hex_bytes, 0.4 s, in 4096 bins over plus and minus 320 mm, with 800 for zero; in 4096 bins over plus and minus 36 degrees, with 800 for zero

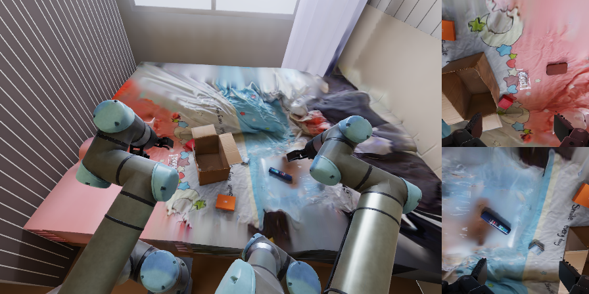R 348 604 481, -7 92 39, -98 0 -19, 88. L -230 538 473, 1 87 49, -100 -2 5, 87. Camera 987, 2 75 66, 100 -3 0

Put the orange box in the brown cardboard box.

7E7AC7BF263B9F1198000800800800800800800008
